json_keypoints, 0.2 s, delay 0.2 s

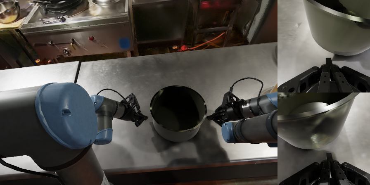R 447 -249 28, 21 62 -76, 93 -36 -4, 1. L 442 75 30, 23 -61 -76, -92 -39 4, 0. Camera -18 -7 827, 61 12 -78, 7 -99 -10
{"right": {"points": [421.8, -322.9, 118.6, 437.1, -245.2, 27.9, 456.3, -252.5, 27.1]}, "left": {"points": [414.6, 148.0, 120.8, 432.5, 70.7, 30.2, 451.3, 78.7, 29.4]}}

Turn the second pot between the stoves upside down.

{"right": {"points": [422.7, -322.1, 116.7, 438.2, -244.3, 26.1, 457.1, -251.5, 25.4]}, "left": {"points": [414.9, 146.5, 119.0, 433.1, 69.3, 28.3, 451.5, 77.1, 27.6]}}
